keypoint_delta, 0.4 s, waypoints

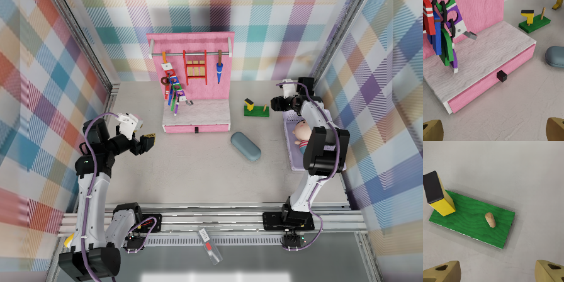R 305 805 664, -27 72 64, 95 8 31, 46. L -236 672 426, 56 42 71, 79 -1 -61, 64. Camera 954, 0 87 50, 100 1 0

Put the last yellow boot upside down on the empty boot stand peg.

R595503557549542476555531449 L500500500503500497497500503
